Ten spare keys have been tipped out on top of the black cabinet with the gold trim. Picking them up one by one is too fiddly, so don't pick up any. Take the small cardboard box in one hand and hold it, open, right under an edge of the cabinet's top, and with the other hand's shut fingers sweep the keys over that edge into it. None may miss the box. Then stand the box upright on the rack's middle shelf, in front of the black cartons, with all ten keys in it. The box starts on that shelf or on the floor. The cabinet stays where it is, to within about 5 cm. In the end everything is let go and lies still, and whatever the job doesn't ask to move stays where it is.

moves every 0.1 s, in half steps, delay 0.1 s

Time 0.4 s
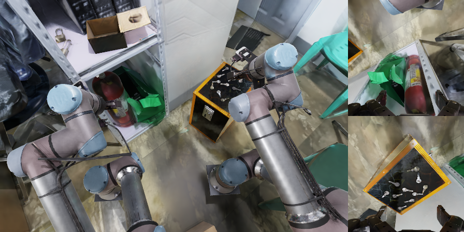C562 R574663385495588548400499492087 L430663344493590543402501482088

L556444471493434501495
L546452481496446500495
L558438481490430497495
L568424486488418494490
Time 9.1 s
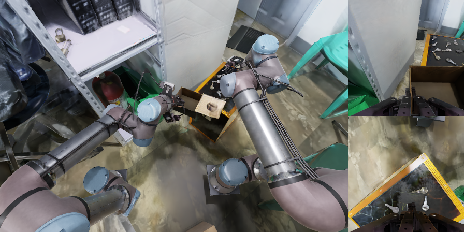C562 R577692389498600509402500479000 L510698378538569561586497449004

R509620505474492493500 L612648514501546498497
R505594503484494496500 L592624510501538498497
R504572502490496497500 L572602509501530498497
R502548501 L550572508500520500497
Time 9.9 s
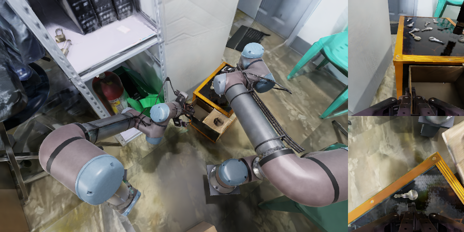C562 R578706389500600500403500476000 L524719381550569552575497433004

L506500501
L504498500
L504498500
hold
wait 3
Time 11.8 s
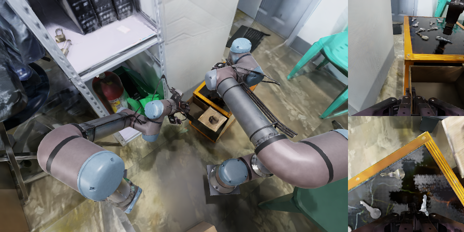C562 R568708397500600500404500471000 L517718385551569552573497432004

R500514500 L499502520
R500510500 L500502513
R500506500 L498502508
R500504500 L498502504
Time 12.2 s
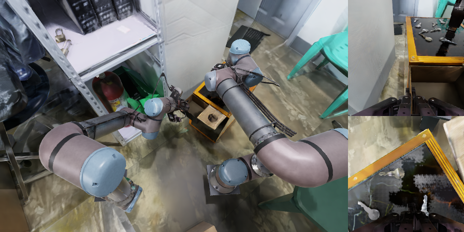C562 R568709397500600500404500471000 L517718388551569552573497432004

hold
hold
hold
hold
hold
R500502500
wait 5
R498498499
R496494498
R484496496
R472496492
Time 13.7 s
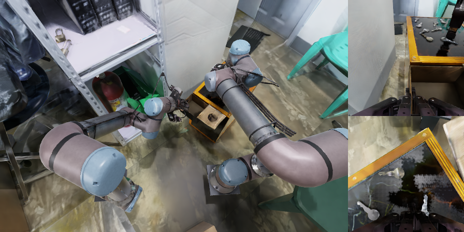C562 R568710397501600500404500471000 L517719388551569552573497432004

R452498488500490500500
R433498485502484501500
R419498478501472503500
R409498475501464503500
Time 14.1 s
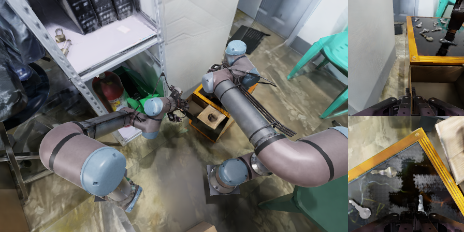C562 R560710396500600500406500465000 L517719388551569552573497432004

R406498469499460502500
R406498464500462500500
R408498461500474500500
R411498458500486500500
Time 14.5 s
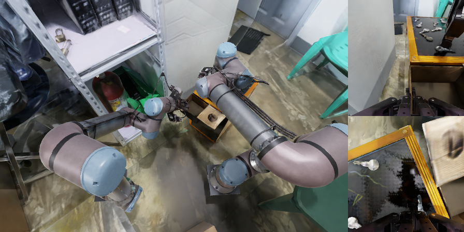C562 R550710393500600500412500453000 L517719388551569552573497432004

R418498462500496500500
R424498465500504500500
R444498473500506500500
R464496483
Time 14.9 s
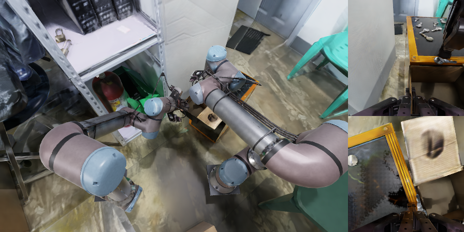C562 R541710388500600500412500452000 L517719388551569552573497432004

R482484491500510500500
R493474496500512500500
R553472494500538500500
R608474487502564501500
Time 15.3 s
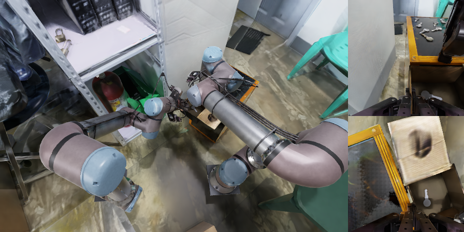C562 R539708387500600499410500456000 L517719388551569552573497432004

R669480480502596501500
R711486473502620501500
R728494470500632500500
R731500468500636500500
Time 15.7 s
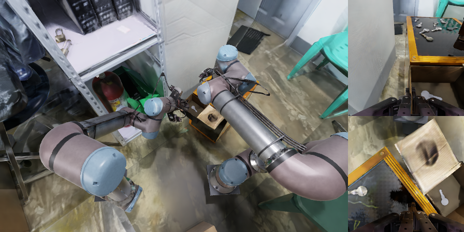C562 R559706385500600500400500495000 L517719388551569552573497432004

R710504470500624500500
R687508471500612500500
R629508477500578500500
R577504486502546501500
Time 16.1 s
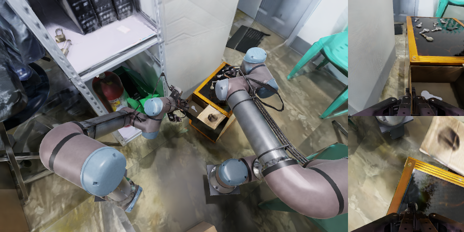C562 R584707382500600500410501544000 L517719388551569552573497432004

R539502491500524500500
R515502497500510500500
R505500498
hold
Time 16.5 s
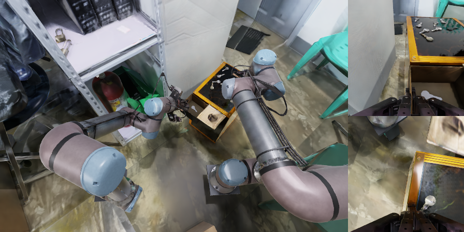C562 R589707381500600500415500553000 L517719388551569552573497432004

hold
hold
R498512499500512500500
R496522498500522500500
R486520509500516500500
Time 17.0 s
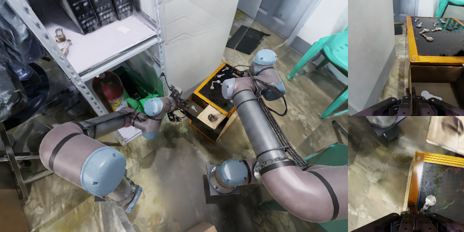C562 R589708381500600500417501555000 L517719388551569552573497432004

R476512519502508501500
R457506534502494501500
R442500546502482501500
R426498556500470500500
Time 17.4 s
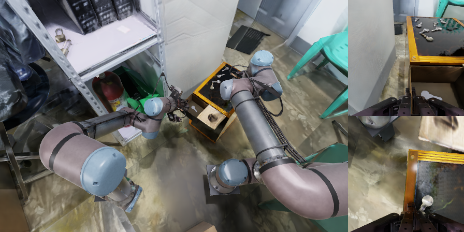C562 R585710383500600500418500557000 L517719388551569552573497432004

R417496560500458500500
R410498559500448500500
R406498555500442500500
R405498547500434500500
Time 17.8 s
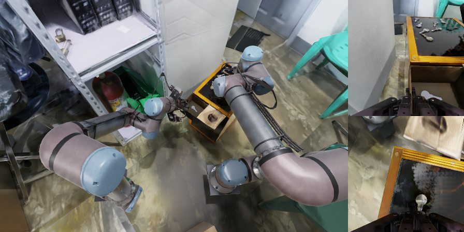C562 R576710390500600500409500542000 L517719388551569552573497432004

R402498541500428500500
R399498533500422500500
R398498526502416501500
R397498516502412501500
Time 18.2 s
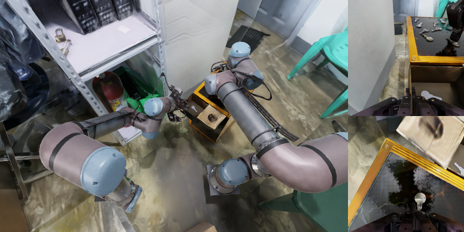C562 R564710395500600499401500513000 L517719388551569552573497432004

R394498508502408501500
R395498497500408500500
R396498488500410500500
R398498478500418500500
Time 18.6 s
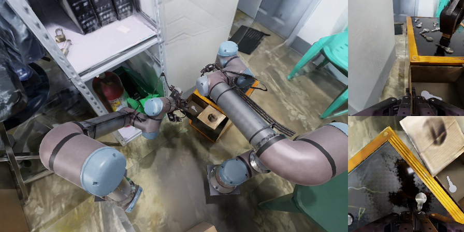C562 R552710395500600500403500476000 L517719388551569552573497432004

R400498470500426500500
R409498466500442500500
R418498464500456500500
R441498471500474500500
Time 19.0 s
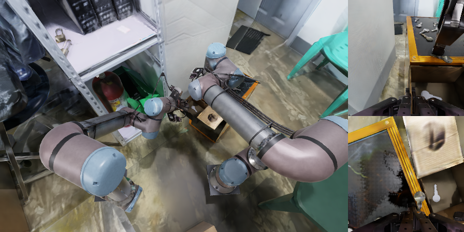C562 R539710391500600500415500448000 L517719388551569552573497432004

R461498480500488500500
R479486489
R491474495500496500500
R526474541500490500500
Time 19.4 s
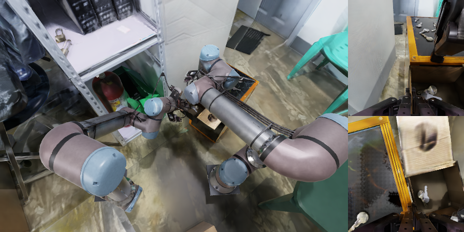C562 R536709390500600499417500445000 L517719388551569552573497432004

R557476584502482501500
R591482631502472501500
R613486663502464501500
R625490679502460501500
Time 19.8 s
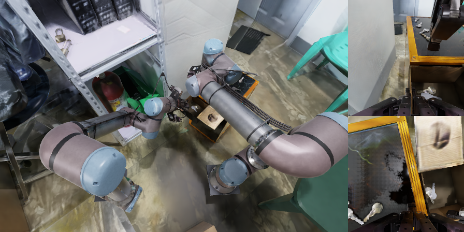C562 R543706400500600500421500438000 L517719388551569552573497432004

R631492686500458500500
R632498684500458500500
R632500684500458500500
R630504679500458500500
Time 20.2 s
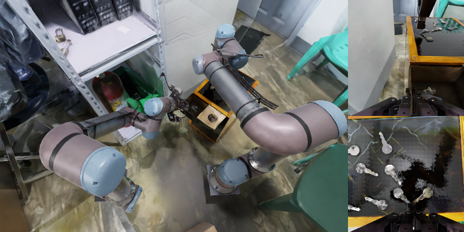C562 R558706422500600500433500426000 L517719388551569552573497432004

R626508677500460500500
R614510657500464500500
R600510641500468500500
R570508595500478500500
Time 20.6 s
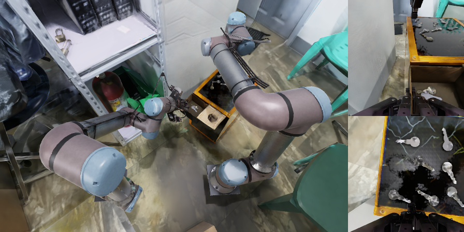C562 R572706443500600500446500416000 L517719388551569552573497432004

R542506558500486500500
R521502529500492500500
R510500512
R504500505
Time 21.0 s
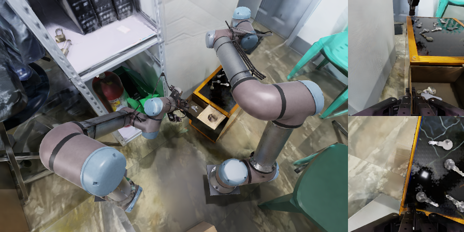C562 R577707449500600500451500413000 L517719388551569552573497432004

hold
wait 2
R499510497
R500522491
R497520480
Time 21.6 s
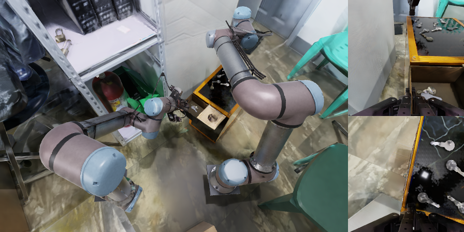C562 R578708449500600499451499413000 L517719388551569552573497432004

R493514469
R487504448500504500500
R480498431502508501500
R472498415500516500500
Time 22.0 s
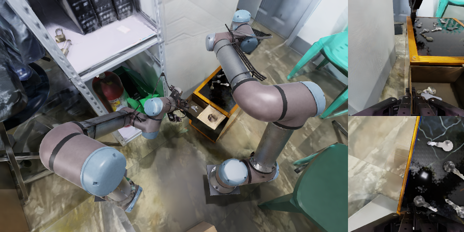C562 R577710445500600499451499413000 L517719388551569552573497432004

R468498406500520500500
R462498405500526500500
R459498406500530500500
R453498408502532501500
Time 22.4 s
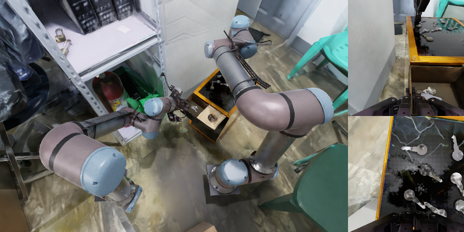C562 R573710434500600499443499418000 L517719388551569552573497432004

R451498409502534501500
R446498413502532501500
R443498416500530500500
R439498418500526500500
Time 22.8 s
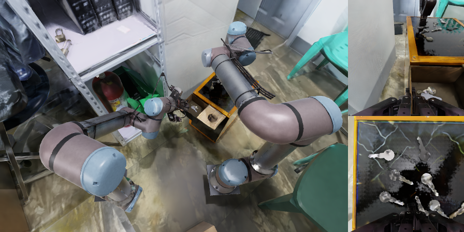C562 R567710424500600500432500426000 L517719388551569552573497432004

R435498421500520500500
R433500422500512500500
R432500424500506500500
R431500425500498500500
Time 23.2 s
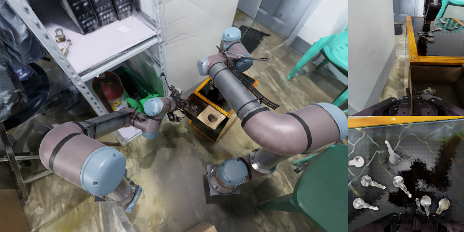C562 R559710413500600499427500432000 L517719388551569552573497432004

R431498425500490500500
R431498425502484501500
R431498425500478500500
R432500424500474500500
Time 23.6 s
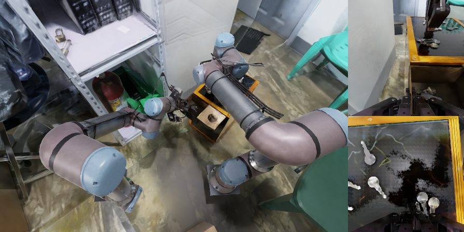C562 R551709406500600500430500428000 L517719388551569552573497432004

R433500422500470500500
R435500421500468500500
R437500422500466500500
R444500426500468500500
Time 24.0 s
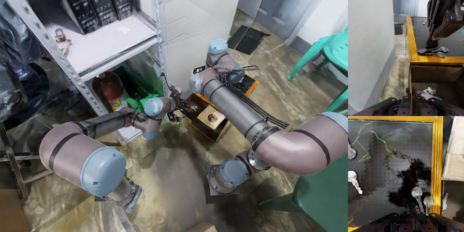C562 R542709396500600500441500419000 L517719388551569552573497432004

R449500430500468500500
R464500447500476500500
R476500465500484500500
R490488481500492500500
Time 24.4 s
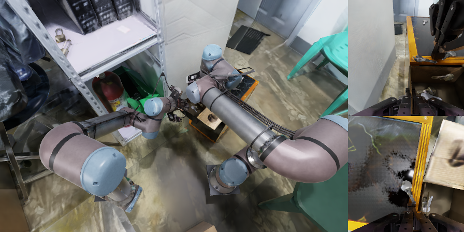C562 R538709389500600500449500414000 L517719388551569552573497432004

R497476492500498500500
R533476531500504500500
R568478569502508501500
R606484608502514501500
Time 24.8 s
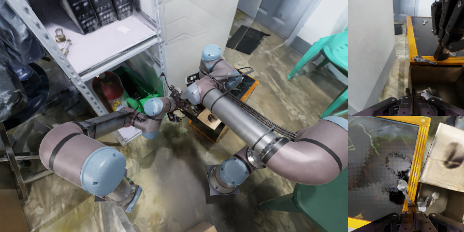C562 R539707390500600500450500414000 L517719388551569552573497432004

R633488633500516500500
R648490648500518500500
R655494653500518500500
R655498653500518500500
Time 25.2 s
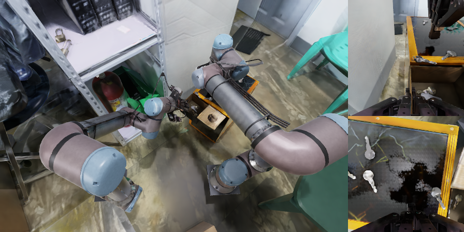C562 R555706406500600500444500417000 L517719388551569552573497432004

R655502651500518500500
R650504649500518500500
R649508646500518500500
R634510629500516500500
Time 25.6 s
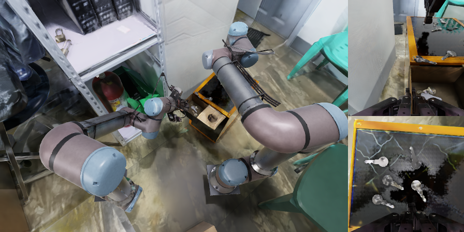C562 R575706427500600500437500422000 L517719388551569552573497432004

R617510613500514500500
R580508576500510500500
R548506546
R525504522
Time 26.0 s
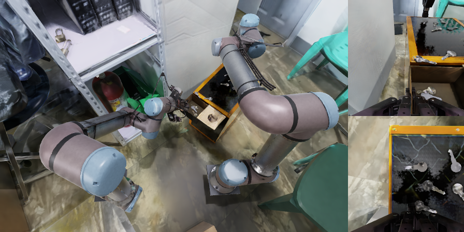C562 R585707437500600500434500425000 L517719388551569552573497432004

R511502508
R504500502
R502500501
hold
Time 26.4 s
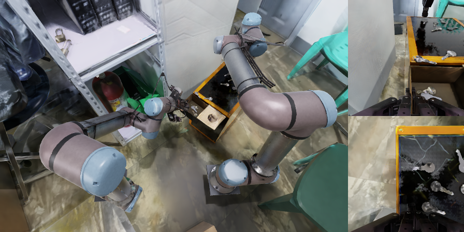C562 R587707438500600500434500425000 L517719388551569552573497432004

hold
R453500469500478500500
R406500437500456500500
R356500404500432500500
R321498381502416501500
R306498371502408501500
R301498366502406501500
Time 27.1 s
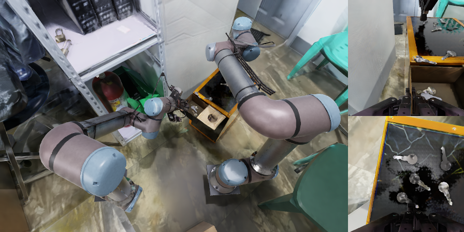C562 R566707425500600500462500408000 L517719388551569552573497432004

R304498366500406500500
R309498368500408500500
R328500380500418500500
R346500392500426500500
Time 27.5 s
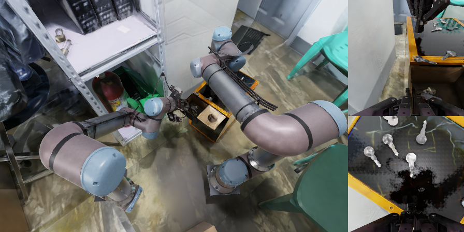C562 R545707411500600500495500400000 L517719388551569552573497432004

R393500424500450500500
R436500453500470500500
R467500476500484500500
R488500489500492500500
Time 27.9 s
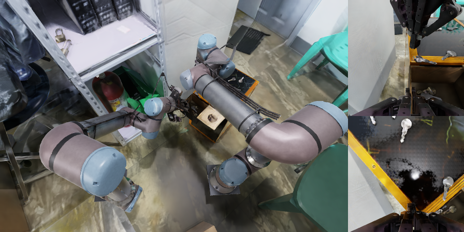C562 R533707403500600500515500401000 L517719388551569552573497432004

R494500495
R497500496
hold
R500510496
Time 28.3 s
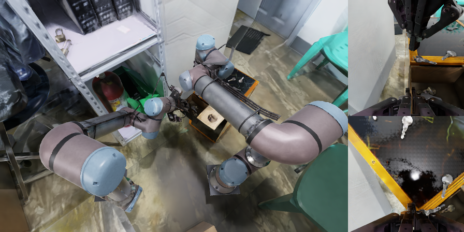C562 R533707402500600500516500401000 L517719388551569552573497432004

R500522496
R500520487500496500500
R502512479500494500500
R503506461500490500500
R505500446500486500500
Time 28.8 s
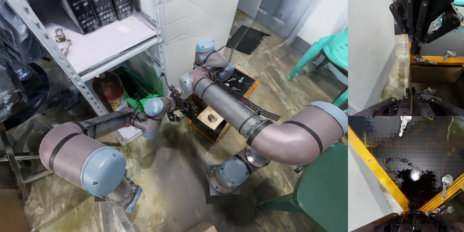C562 R533709400500600499518499402000 L517719388551569552573497432004

R506500437502492501500
R507500431500500500500
R505500448500524500500
R502500465500544500500
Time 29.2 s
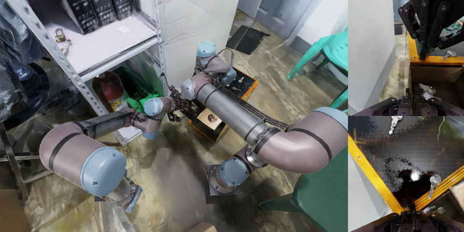C562 R533709393500600500520500402000 L517719388551569552573497432004

R500500482500544500500
R499500493500538500500
R501488498500528500500
R503476504500520500500
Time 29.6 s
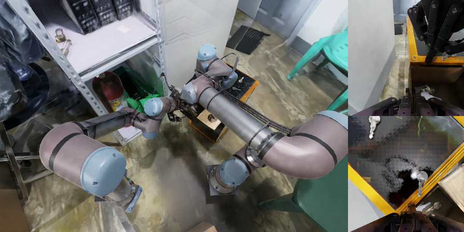C562 R534709391501600500503500400000 L517719388551569552573497432004

R520476501500542500500
R536480501502566501500
R556486497502600501500
R568492495502628501500
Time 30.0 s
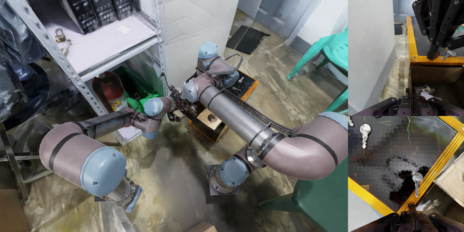C562 R536707391501600500484500401000 L517719388551569552573497432004

R576496493500644500500
R580498490499654502500
R579502492499652502500
R577504491499650502500
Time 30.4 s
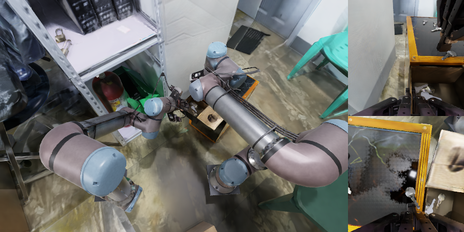C562 R545706390500600500431500428000 L517719388551569552573497432004

R567506492500632500500
R558506492500614500500
R539504495500578500500
R523502499500546500500
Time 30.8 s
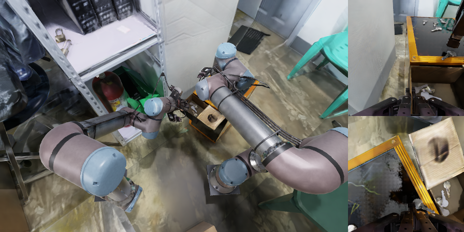C562 R554707389500600500403500476000 L517719388551569552573497432004

R512502499500524500500
R504500500500510500500
hold
hold
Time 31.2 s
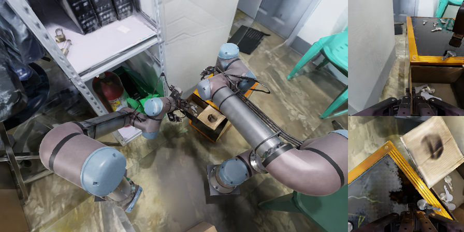C562 R554707389500600500402500482000 L517719388551569552573497432004

hold
R497512501500492500500
R492524503500486500500
R480520499500482500500
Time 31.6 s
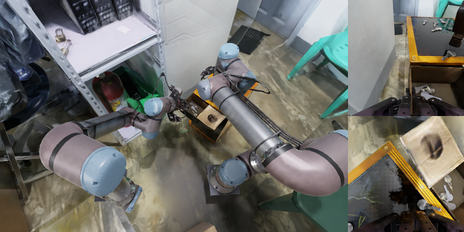C562 R554708389500600500402500481000 L517719388551569552573497432004

R470514493500482500500
R449508485500478500500
R433504476500474500500
R425500474500474500500
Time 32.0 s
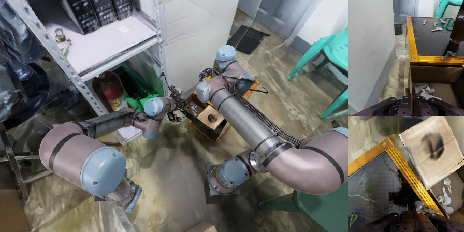C562 R549709388500600500404500473000 L517719388551569552573497432004

R423500471500476500500
R440500477500486500500
R459500483500496500500
R478490491
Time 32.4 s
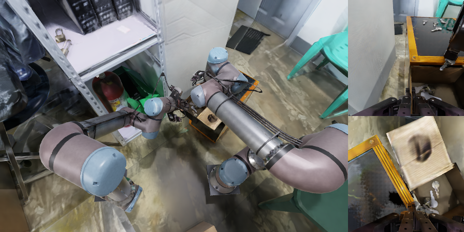C562 R542709386500600500406500467000 L517719388551569552573497432004

R490478497
R541478526500508500500
R586478552500512500500
R637484579500518500500
